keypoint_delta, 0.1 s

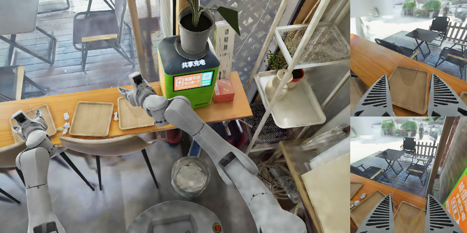R -196 917 656, -44 56 71, 85 1 52, 88. L -657 1013 536, -59 55 59, 71 0 71, 107. Camera 1182, 0 88 48, 100 0 0

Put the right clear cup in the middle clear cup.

R500500500504500503497500498 L495495502499497504495500495
